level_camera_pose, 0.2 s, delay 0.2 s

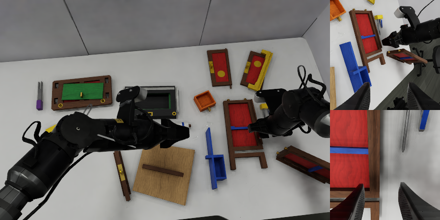R 301 699 209, 3 100 -2, 100 -2 9, 36. L 26 508 153, 80 57 20, 60 -77 -21, 39. Camera 760, 0 93 37, 100 -1 0
R575675302503600498600498509036 L507627288580557520560423479039

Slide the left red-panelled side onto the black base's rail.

R573675304500600500600500506035
